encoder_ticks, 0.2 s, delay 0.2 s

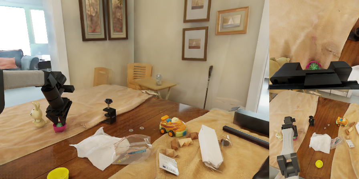R joints 38 145 136 -53 -1 0, 437 349 40, 35 29 -89, 62 -78 -1, 32. Camera 202 -449 424, 63 72 -28, 75 -66 0
2485,3701,3591,1439,2042,2048,32

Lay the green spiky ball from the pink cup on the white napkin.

2485,3704,3596,1438,2042,2048,20
